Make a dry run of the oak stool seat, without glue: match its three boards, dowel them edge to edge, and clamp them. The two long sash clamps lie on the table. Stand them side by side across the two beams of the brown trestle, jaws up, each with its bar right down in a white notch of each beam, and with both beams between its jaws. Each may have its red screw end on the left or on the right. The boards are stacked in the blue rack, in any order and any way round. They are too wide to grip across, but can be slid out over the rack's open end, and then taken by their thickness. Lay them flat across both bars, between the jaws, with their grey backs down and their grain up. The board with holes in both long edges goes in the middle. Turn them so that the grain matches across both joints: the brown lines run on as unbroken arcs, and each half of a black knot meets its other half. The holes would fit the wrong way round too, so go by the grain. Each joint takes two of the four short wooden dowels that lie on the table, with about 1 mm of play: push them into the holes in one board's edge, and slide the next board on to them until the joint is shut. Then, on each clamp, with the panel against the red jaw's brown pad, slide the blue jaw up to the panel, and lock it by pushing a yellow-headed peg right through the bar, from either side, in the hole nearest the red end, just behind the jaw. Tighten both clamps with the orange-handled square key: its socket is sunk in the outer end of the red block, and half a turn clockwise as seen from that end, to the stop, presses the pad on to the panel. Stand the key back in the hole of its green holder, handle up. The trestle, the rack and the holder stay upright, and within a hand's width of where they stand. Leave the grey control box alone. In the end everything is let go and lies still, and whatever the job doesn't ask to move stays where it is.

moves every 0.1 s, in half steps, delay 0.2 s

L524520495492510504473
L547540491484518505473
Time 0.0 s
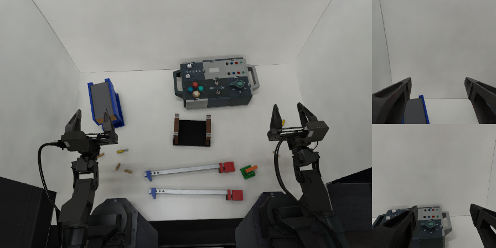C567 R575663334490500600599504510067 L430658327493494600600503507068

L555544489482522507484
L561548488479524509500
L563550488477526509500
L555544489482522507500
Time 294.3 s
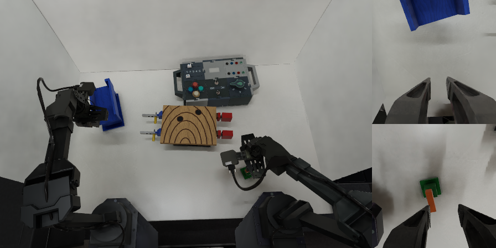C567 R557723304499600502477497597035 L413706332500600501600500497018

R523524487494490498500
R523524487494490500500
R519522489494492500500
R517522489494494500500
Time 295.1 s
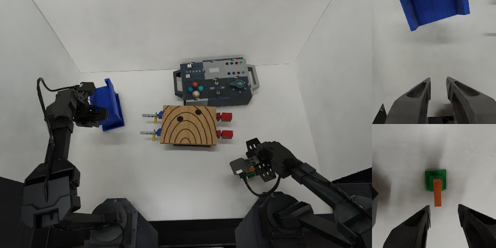C567 R563728302499600502464498593035 L413706332500600501600500497018

R507514490
R504512492
R502512492494502500500
R502510492494502500500
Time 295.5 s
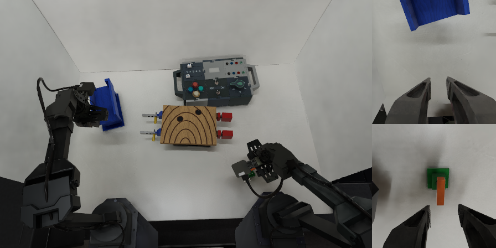C567 R565728302500600502461498592035 L413706332500600501600500497018

R502510492494502500500
R502508494
R500506496
R500504496
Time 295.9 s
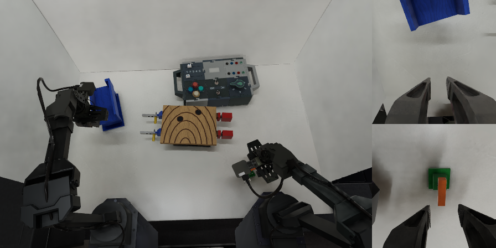C567 R565729302500600501462499592035 L413706332500600501600500497018

hold
hold
hold
hold
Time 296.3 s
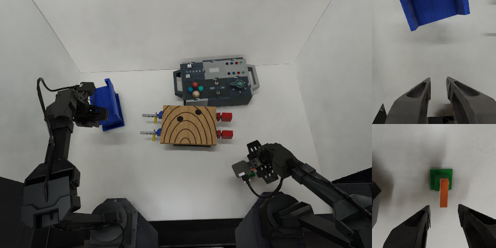C567 R565730301500600500462500592035 L413706332500600501600500497018

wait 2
R498516502
R496532504
R498526504
R500526502
R500528502
R500528502
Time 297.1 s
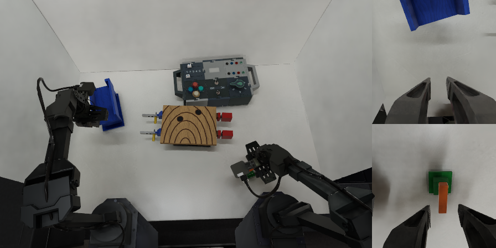C567 R564734302499600500462500592035 L413706332500600501600500497018

R500518500
R500514500
R500514500
R500518498
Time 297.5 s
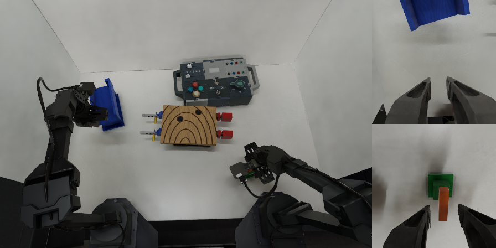C567 R564738302499600500461500592035 L413706332500600501600500497018

R502518500
R502516500
R502514500
R500508500
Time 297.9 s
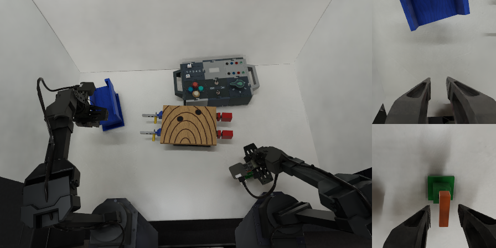C567 R564741302499600500462500592035 L413706332500600501600500497018

R502504498
hold
hold
hold
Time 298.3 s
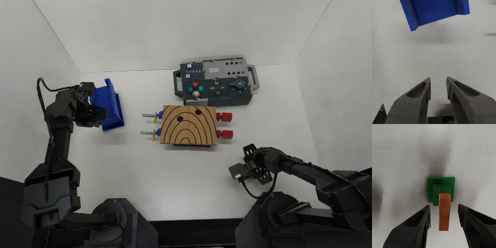C567 R564742302500600500461500592035 L413706332500600501600500497018

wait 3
R500498500500502500465
R500498500500502500465
R500498500500502500479
R500498502500500500489
R500498502500500500489
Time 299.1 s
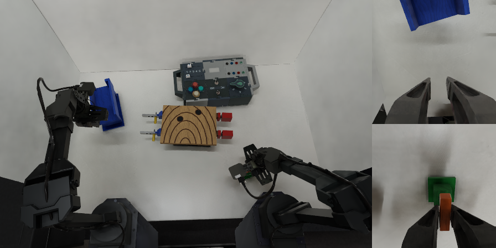C567 R564742302500600500462500593012 L413706332500600501600500497018

R500498502500500500489
R498486506
R496472508
R495458510
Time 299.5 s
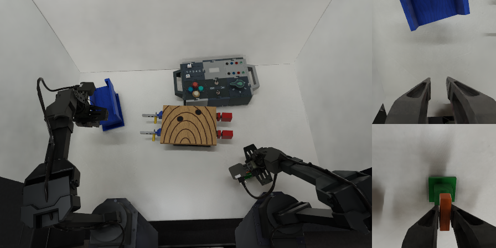C567 R565742301500600499462501593012 L413706332500600501600500497018

R496452508
R495446510506498500490
R495442512508494500490
R497454522518486499490
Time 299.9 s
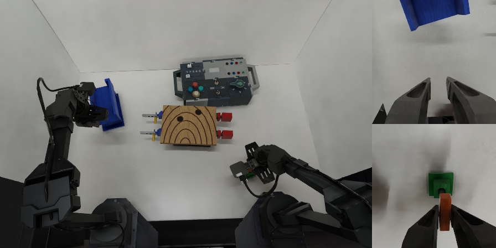C567 R565734302500600500463500593012 L413706332500600501600500497018

R496468526524480497490
R496484532532474498490
R498498530534472498490
R500504532536472498490
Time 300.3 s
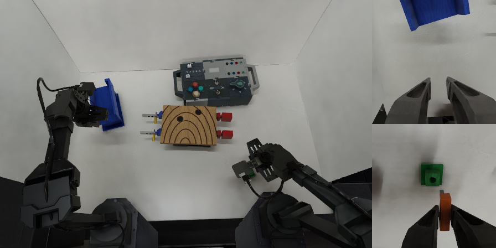C567 R565728306501599513454489588012 L413706332500600501600500497018

R500506532536472498490
R500506534536472500490
R500508536536470500490
R502508540534470502490
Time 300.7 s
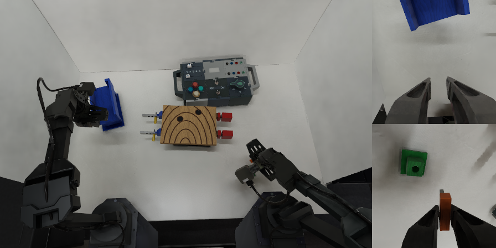C567 R566728312498594535440470575012 L413706332500600501600500497018

R503508544534470506490
R503510544531472512490
R503510546529474516490
R500510542523474523490
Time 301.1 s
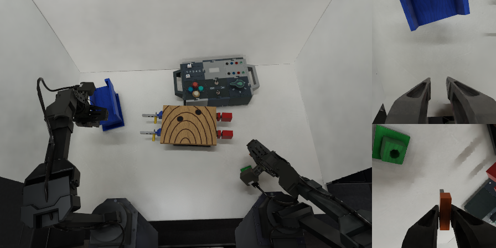C567 R566729319489585552431456557012 L413706332500600501600500497018

R498510538516472529490
R496510530512474535490
R494504530510476539490
R494500528508478543490
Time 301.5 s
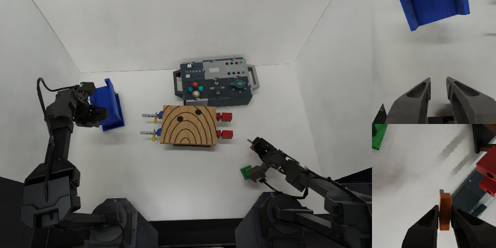C567 R567731326467573560432437538012 L413706332500600501600500497018

R495500522506478542490
R495498520506478542490
R495498516504478542490
R495498512504476542490
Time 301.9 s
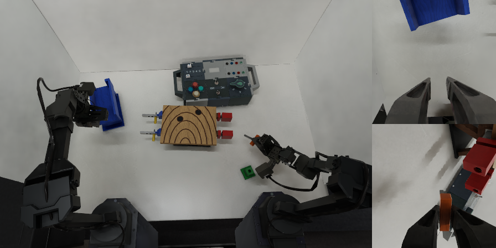C567 R567731330446561558444422528012 L413706332500600501600500497018

R495498510504476542490
R496496508506474540490
R496496508506472538490
R496494504506470536490
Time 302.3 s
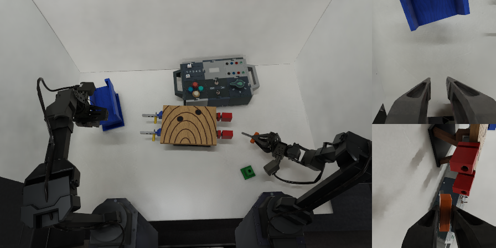C567 R566731333423541549463409518012 L413706332500600501600500497018

R498494502506470534490
R498494502508466533490
R498494502508464531490
R498494500508464529490
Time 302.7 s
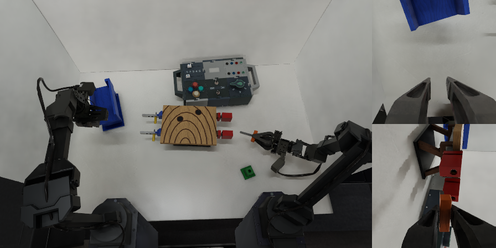C567 R566731334409522534480402508012 L413706332500600501600500497018

R496494498509462525490
R488494497509462521490
R484494497507464518490
R480494497503476512490
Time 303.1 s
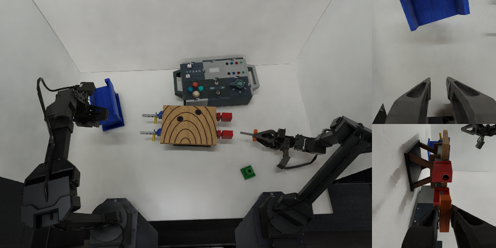C567 R566730334401506515493400499012 L413706332500600501600500497018

R478494497502486506490
R480496499500492504490
R480494501502494504490
R484494499
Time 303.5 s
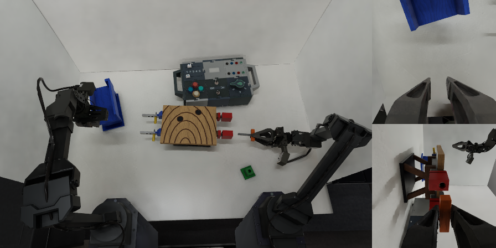C567 R564730334400502505498400497012 L413706332500600501600500497018

R488494499
R494494500
R494494500
R494494500
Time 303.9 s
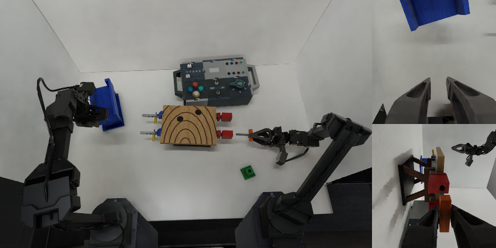C567 R562730334400501504499400496012 L413706332500600501600500497018

R494494500
R494496500
R498496500
hold
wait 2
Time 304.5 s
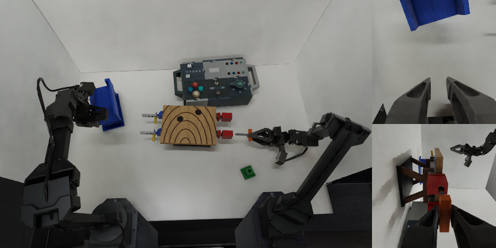C567 R561730334400500504500400496012 L413706332500600501600500497018

hold
R494500502498500500490
R488500501496500500490
R490500499
R490500499
R492500500
R490500499
R490500499
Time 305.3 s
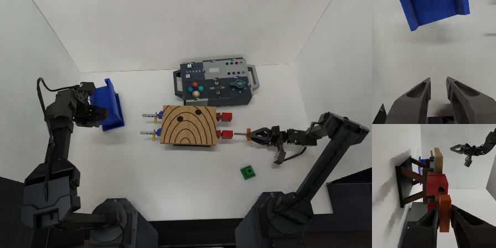C567 R560730335400500503500400497012 L413706332500600501600500497018

R490500497
R492500498
R490500497
R490498499
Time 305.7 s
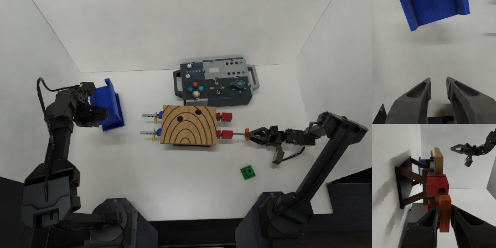C567 R558730335400500503500400497012 L413706332500600501600500497018

R492498498
R494498500
R494500500
R494500500
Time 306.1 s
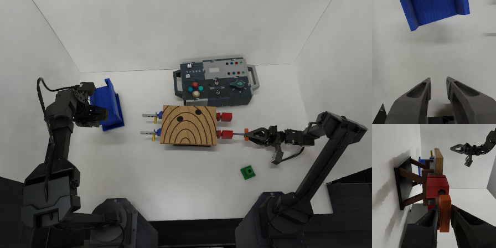C567 R558730334400500504500400498012 L413706332500600501600500497018

R494500500
R494500500
R494498500
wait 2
R504500500
R504498500
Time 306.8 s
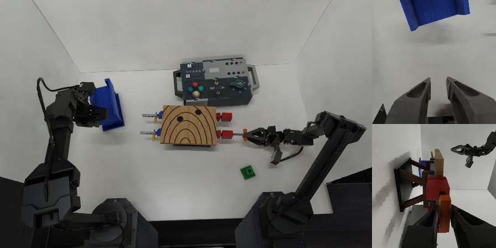C567 R557730334400500503500400498012 L413706332500600501600500497018

R504498500
R504498502
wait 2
R496500502498502500490
R490498501
R488498503
R492498504
R494500504
R498500504
hold
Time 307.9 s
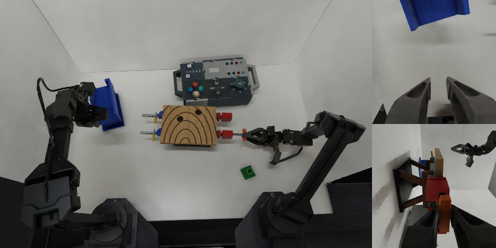C567 R556730334400500504499400498012 L413706332500600501600500497018

hold
hold
hold
hold
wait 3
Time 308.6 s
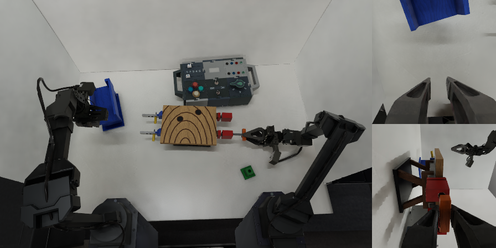C567 R555730334400500504500400498012 L413706332500600501600500497018

R500498500484500501490
R500498500470500502490
R500498500432500502490
R500500498400500504490
R502498500384500503490
R502498500382500503490
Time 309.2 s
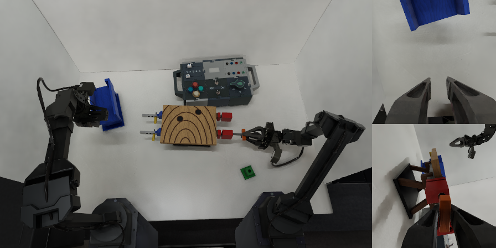C567 R555730335400500504502408539012 L413706332500600501600500497018

R502498502414500503490
R500498502444500501490
R500498502428500502490
R502500500400500502490
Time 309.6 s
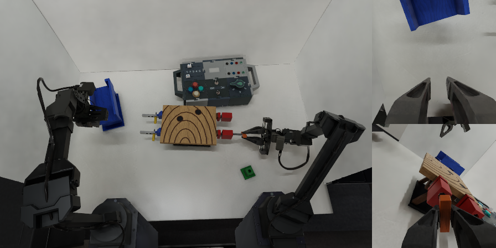C567 R555730335400500504504444583012 L413706332500600501600500497018

R502500500386498503490
R502500500384498503490
R502500500416498503490
R500502502446498501490
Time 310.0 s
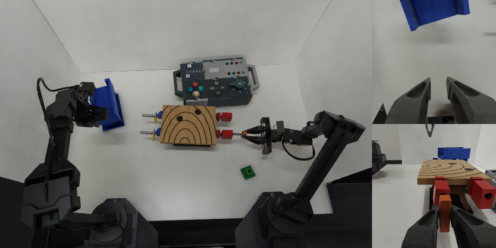C567 R555730335400499505505507600012 L413706332500600501600500497018

R500502502430498502490
R502502500402498502490
R502502500388498503490
R502502500385496505490
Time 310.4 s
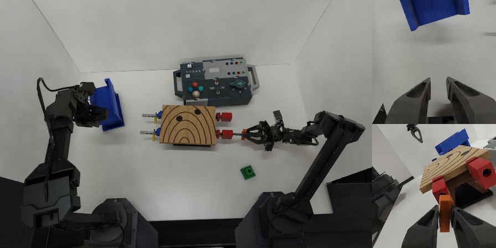C567 R555730335400500506504565576012 L413706332500600501600500497018

R500502500416496503490
R500504500446496503490
R502504498438498504490
R500504498416498505490
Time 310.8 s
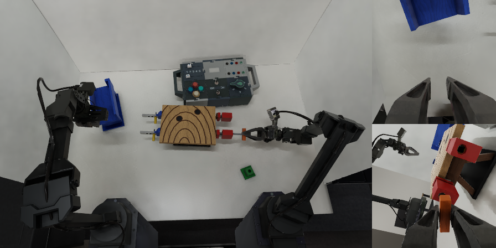C567 R555730335400501505502597525012 L413706332500600501600500497018

R500504498434498504490
R500506498462498502490
R500506498476498501490
R502506498480498501490
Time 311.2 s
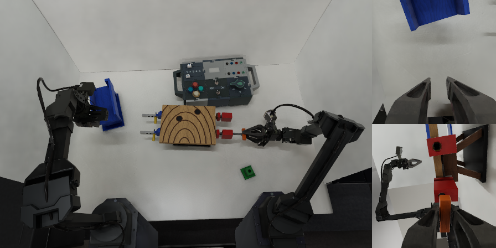C567 R555730335400501505500599484012 L413706332500600501600500497018

R500506498488498501490
R500504498
R502504498
R500504498
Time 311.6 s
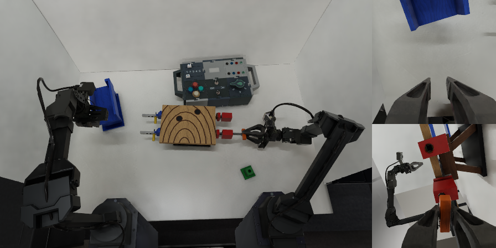C567 R555730335400501505499596472012 L413706332500600501600500497018

R502504498
R500506498
R500504498
hold
hold
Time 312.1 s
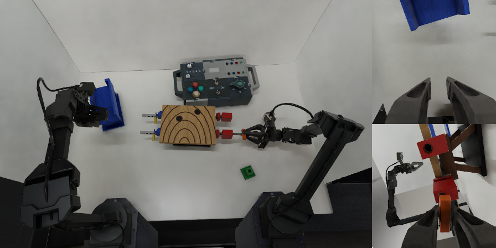C567 R555730335400500505499596472012 L413706332500600501600500497018

hold
hold
R502500498494500500490
R502500498488500501490
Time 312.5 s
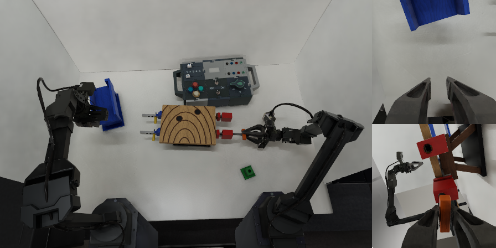C567 R555730335400500505499596473012 L413706332500600501600500497018

R500500498488498501490
R500500498492498500490
R500500498488500499490
R500500500500500500490
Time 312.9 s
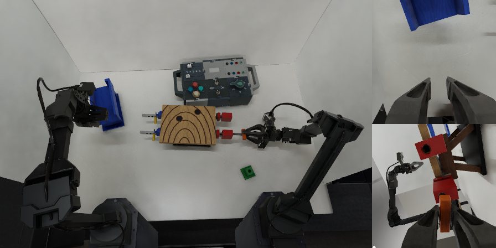C567 R555730335400500505499595470012 L413706332500600501600500497018

R500500500500500500490
hold
hold
hold
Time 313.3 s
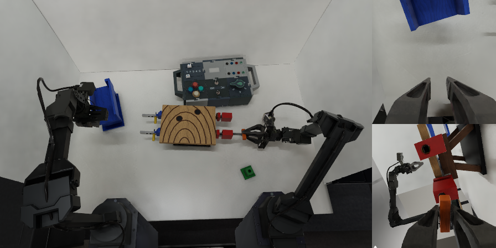C567 R555730335400500504499595469012 L413706332500600501600500497018

R500500500512500499490
R500500500526500500490
R502500500530500498490
R506500500528500500490
R512500501520500499490
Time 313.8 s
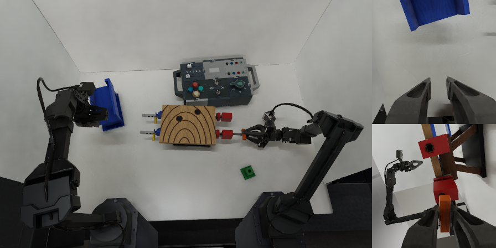C567 R555730335400500504499598480012 L413706332500600501600500497018

R518500499512500499490
R524500499506500498490
R530500500
R536500498
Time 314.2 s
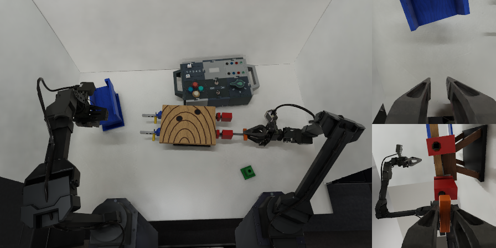C567 R557731335400500504500599489012 L413706332500600501600500497018

R540500498
R528500500
R512500499
R502500498542500498490
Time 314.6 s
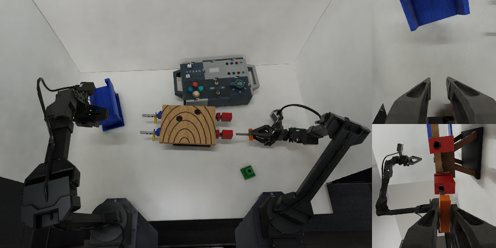C567 R563730335400500504500600490012 L413706332500600501600500497018

R500500498584500497490
R500500500606500496490
R500500498610500496490
R500498500610500496490
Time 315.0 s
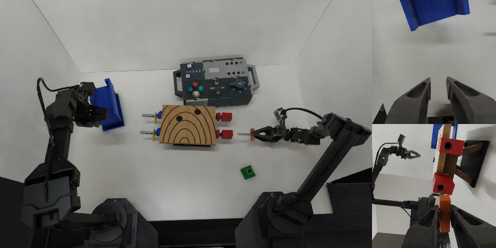C567 R564731335400500505501597524012 L413706332500600501600500497018

R500498500610500496490
R498498498610500496490
R500498498608500496490
R500498498608500496490
